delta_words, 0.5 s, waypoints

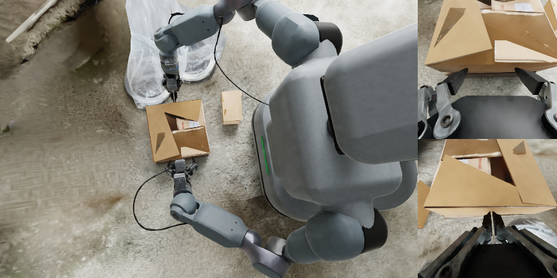R -163 1229 361, 2 77 -63, -98 -10 -15, 5. L -128 1235 90, -11 75 66, 99 1 16, 100. Camera 1333, 0 99 15, 100 0 0

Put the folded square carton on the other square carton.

R right 4 up 5 away 16 tipaway 1 cw 1 tipright 1 open 1 L right 9 up 12 near 12 tipnear 1 cw 1 close 5
